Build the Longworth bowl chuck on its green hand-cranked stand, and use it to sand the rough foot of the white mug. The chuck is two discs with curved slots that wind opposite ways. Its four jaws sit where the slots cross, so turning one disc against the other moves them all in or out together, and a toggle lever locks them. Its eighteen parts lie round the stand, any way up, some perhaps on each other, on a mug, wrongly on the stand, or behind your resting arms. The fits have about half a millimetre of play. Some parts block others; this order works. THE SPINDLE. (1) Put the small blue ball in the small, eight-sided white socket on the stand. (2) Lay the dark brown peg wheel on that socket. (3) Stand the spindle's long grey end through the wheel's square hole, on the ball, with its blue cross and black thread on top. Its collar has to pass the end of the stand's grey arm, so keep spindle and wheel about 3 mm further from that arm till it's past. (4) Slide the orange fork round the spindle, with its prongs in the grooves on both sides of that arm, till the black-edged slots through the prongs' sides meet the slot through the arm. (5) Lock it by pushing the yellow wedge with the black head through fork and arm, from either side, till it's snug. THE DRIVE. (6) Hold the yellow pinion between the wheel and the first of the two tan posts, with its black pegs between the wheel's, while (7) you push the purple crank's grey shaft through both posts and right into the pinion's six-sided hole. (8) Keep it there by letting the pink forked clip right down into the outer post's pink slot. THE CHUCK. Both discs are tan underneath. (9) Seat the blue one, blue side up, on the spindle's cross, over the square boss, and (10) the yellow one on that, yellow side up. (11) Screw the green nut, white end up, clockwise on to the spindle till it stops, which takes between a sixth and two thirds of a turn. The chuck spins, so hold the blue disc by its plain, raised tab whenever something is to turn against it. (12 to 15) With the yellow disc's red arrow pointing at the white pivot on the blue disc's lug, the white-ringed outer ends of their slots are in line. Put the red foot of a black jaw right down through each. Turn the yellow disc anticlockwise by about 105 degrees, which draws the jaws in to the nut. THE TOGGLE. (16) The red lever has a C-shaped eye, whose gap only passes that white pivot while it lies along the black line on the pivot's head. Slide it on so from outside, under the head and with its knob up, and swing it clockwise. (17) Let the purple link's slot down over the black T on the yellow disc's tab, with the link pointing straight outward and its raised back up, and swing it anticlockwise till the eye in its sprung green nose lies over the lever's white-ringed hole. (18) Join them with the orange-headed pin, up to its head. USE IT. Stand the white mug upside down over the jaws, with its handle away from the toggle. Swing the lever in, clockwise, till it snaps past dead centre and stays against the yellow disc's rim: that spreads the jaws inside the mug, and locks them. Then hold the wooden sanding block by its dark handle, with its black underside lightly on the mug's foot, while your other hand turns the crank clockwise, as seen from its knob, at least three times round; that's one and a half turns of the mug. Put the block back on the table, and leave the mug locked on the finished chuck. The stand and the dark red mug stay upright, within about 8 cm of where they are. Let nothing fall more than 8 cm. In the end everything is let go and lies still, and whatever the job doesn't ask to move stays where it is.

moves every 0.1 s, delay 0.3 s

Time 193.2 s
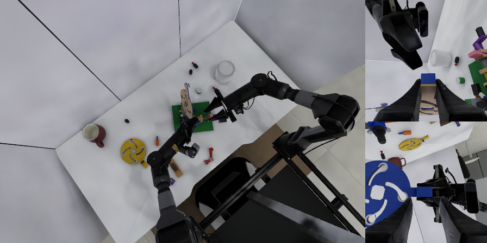C579 R527695298418536456536472411036 L516698295562527574497595468018

R486506496
R489505497501500501500
R490505497
R490505496
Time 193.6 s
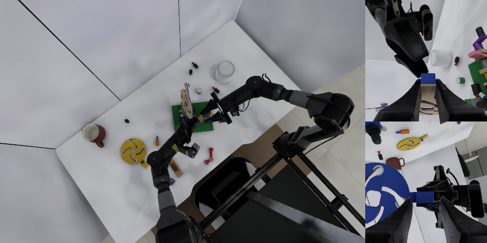C579 R522697296418535455536471411036 L516698295562527574497595468018

R490504496
R492503496
R493503497
R494503497
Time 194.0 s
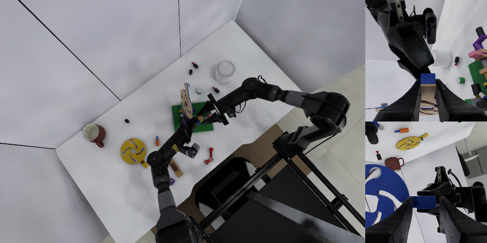C579 R519698295418534455536470412036 L516698295562527574497595468018

R495503498
R497502499
R498502499
R498502500
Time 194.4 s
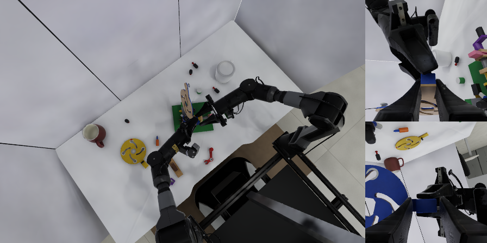C579 R518699294417534455536471412036 L516698295562527574497595468018

R498501500
R498501499
hold
hold
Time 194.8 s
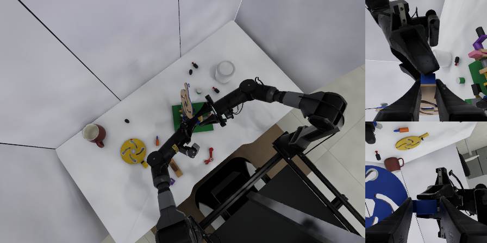C579 R518699294417534455536471411036 L516698295562527574497595468018

hold
hold
R500500500500501500481
R500500500500501500481
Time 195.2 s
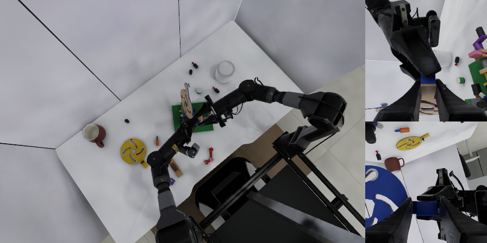C579 R517699294417535456536472411036 L516698295562527574497595468018

R500500500500500500490
R501500501500500499490
R501500501500501499490
hold
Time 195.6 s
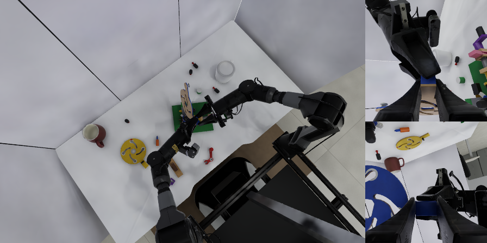C579 R517699293417535456536472411028 L516698295562527574496595468018

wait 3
L500500500500500500514
L501500500500500500509
L500500500500500500506
R501499497 L500502500
R501498496 L500503500
R501498497 L500503500
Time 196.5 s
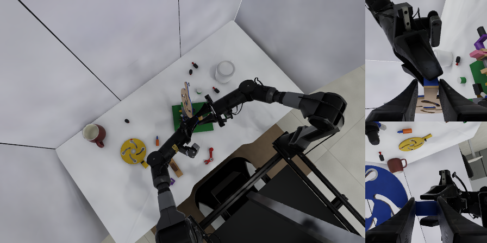C579 R517700295417536458533472410028 L516697295562526574497595469027

R501498497 L500503500
R501498497 L500502500
R501498497 L500502500
R501499498 L500503500
L500502500
hold
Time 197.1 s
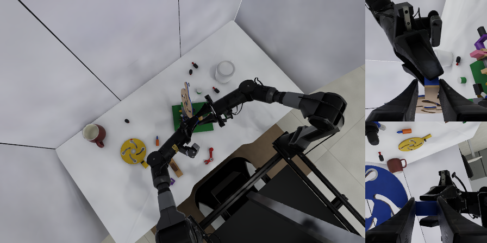C579 R517699294417536457534472410028 L516697295562526574497595469027

L500502500
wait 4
L498501497
L495500495
L489498488
L484495481
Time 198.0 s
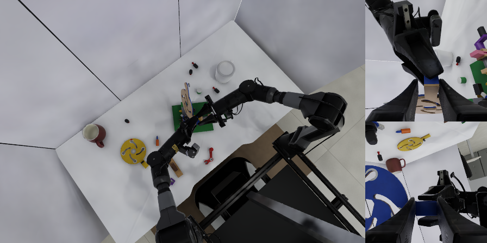C579 R517699294417535457535472411028 L516697295562526574497595469027

L481492475
L480490472
L483491475500499500500
L485494479
R500501499503498501490 L487500489501494500500
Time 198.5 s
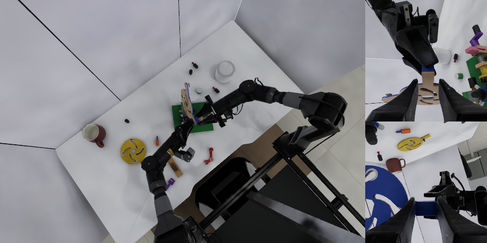C579 R517699294417535457535472411028 L510696289561526574497595469027

R501502499506497501490 L489506496501491500500
R502504497511493501490 L486518500501483503500
R502505496515491501490 L480527503500477505500
R502505497522487502490 L476540498495473507500
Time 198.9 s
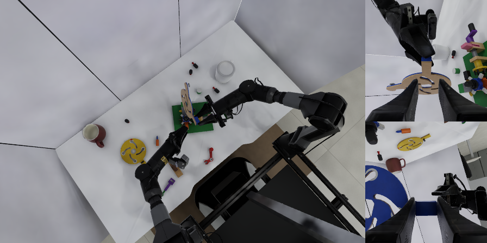C579 R518700294417536456536474410028 L505696285558526577498595469027

R502505499528485503490 L474548492491472509500
R502506502533483503490 L479541489490478508500
R503508505535483503490 L484530488492485507500
R502508509536482504490 L491514492496492504500
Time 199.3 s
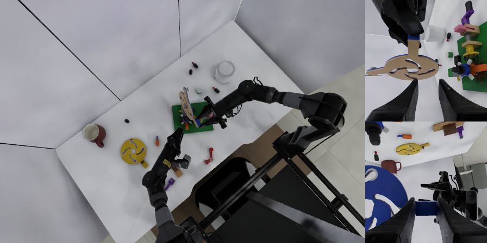C579 R519702292423544453549491413028 L499708284535533588502593464027

R502507512537482504490 L495504495498496502500
R501506515537481504490 L498499498
R500506518538481504490 L499498498
R499507521538481504490 L500498498
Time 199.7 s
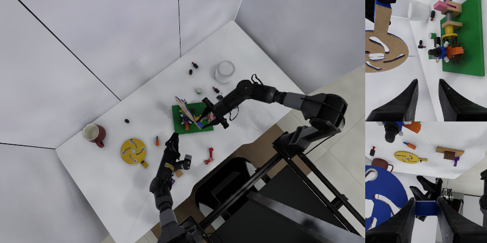C579 R521705292432558455567523429028 L496716281522541589501591458027

R498507524538481504490 L500498498
R496507527537481504490
R495507529537480503490
R494508531537480502490
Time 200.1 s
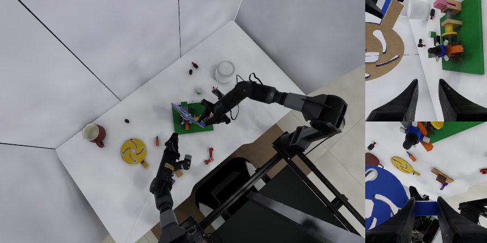C579 R523708296441572464580546461028 L495716281521541589501591458027

R493510532537479501490
R492512533536479499490
R491512534536478499490
R489512534535478498490
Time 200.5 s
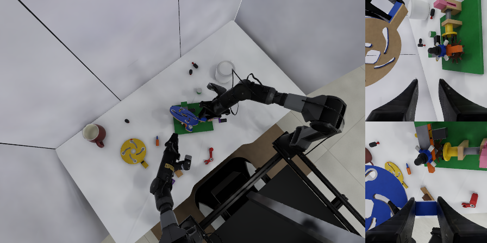C579 R524711304447582479584555501028 L495716281521541589501590457027

R487511534535477498490
R485509534534476498490
R484508533534476497490
R483505531532476497490
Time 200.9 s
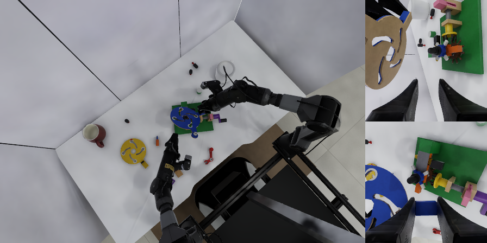C579 R523715312454589495580544542028 L495716281521541589501590457027

R482503528530477498490
R482500524525480499490
R482499520521483500490
R483502515516488501490
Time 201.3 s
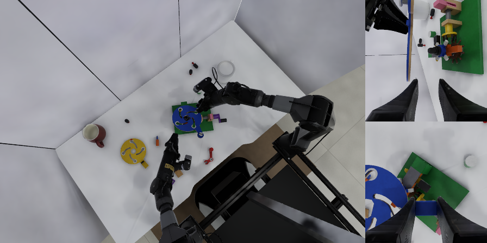C579 R521718321459590512565520573028 L495716281521541589501590457027

R484506512512491501490
R486507508508494502490
R488508506505496503490
R489504504503498504490
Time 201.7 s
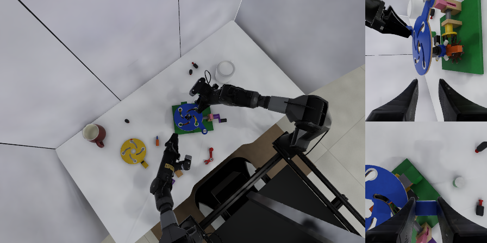C579 R519720325460589521553504585028 L495716281521541589501590457027

R491503503503499504490
R493502503502499503490
R493502503502500503490
R492501503502500503490
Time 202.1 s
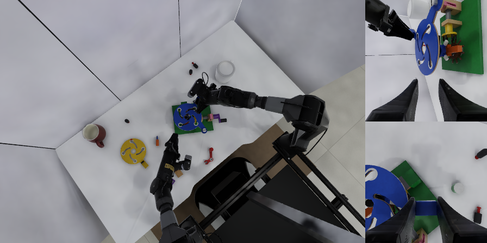C579 R518721326458588523551502586028 L495716281521541589501590457027

R492500503501500503490
R494501502
R496500501
R497499501
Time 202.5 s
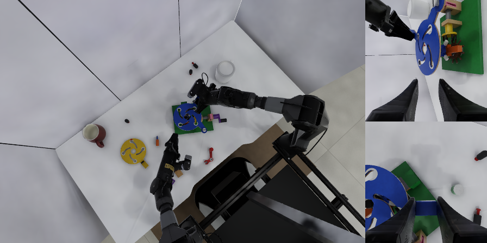C579 R517722326457587524550501587028 L495716281521541589501590457027

R498499501
hold
hold
R499498501
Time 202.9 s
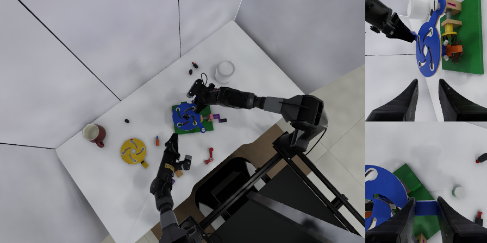C579 R516722326457587524550501587028 L495716281521541589501590457027

R500498501
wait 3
R500501500
R500502500
R500505500
R500508500500499500490
R501511500
R502513499
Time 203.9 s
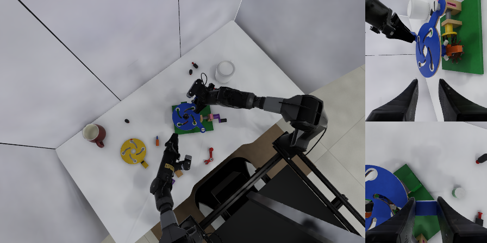C579 R516722326456587524549501587028 L495716281521541589501590457027

R504512499
R504512499
R504513500
R503511500
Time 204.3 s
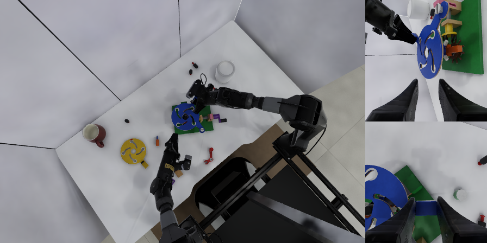C579 R515724326455586524549502587028 L495716281521541589501590457027

R504511500
R504511500
R504512500
R504512501
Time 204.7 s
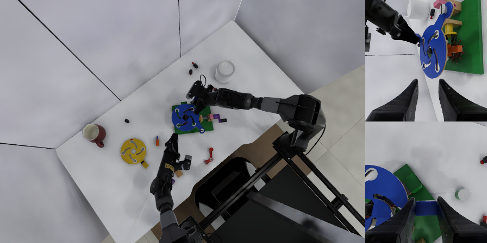C579 R515726326455586523549502587028 L495716281521541589501590457027

R504511501
R504510501
R505510501
R505511501
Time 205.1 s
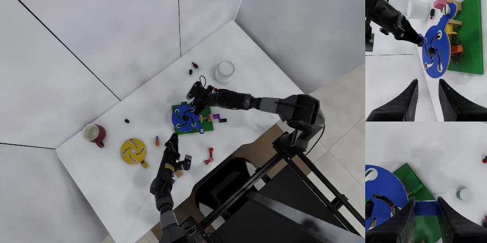C579 R515728326455586523549502587028 L495716281521541589501590457027

R505510501
R505510501
R505510502
R504511502
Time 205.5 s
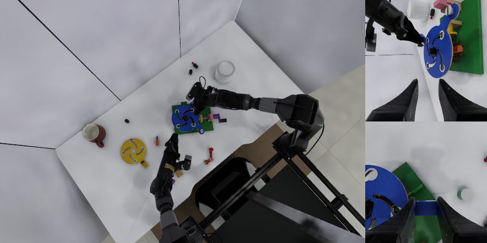C579 R515729326455586523549502587028 L495716281521541589501590457027

R505512501
R506513501
R506513501
R500500500500500500490
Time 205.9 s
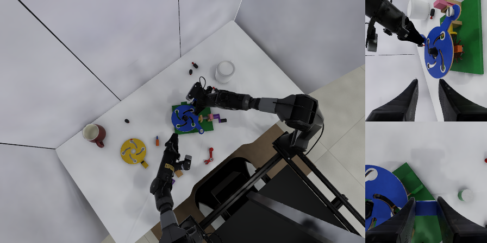C579 R515729326454586523549503587028 L495716281521541589501590457027

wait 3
R502501500
R503501500
R504500500500500498490
R506499500
R507498500500500497490
R508498500500500497490
R507498500
R506498501
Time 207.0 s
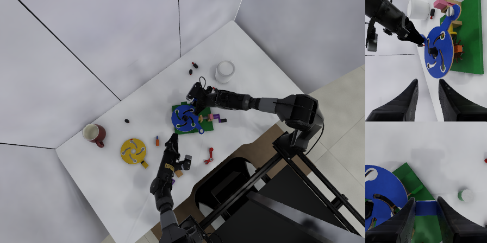C579 R515729326454586523549502587028 L495716281521541589501590457027

R505498501
R505498501
R504497501
R503497501
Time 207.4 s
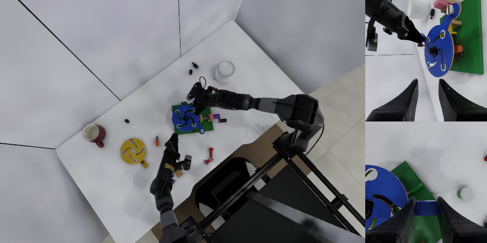C579 R515730326455587523549502587028 L495716281521541589501590457027

R502497501
hold
hold
hold
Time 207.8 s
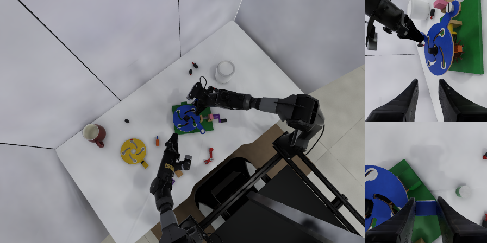C579 R516729326456587523549502587028 L495716281521541589501590457027

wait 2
R500501499
R500501498
R499502498
R499503498
R499504498
R500505498
R500507498
R499508499
R498508499
R498509499
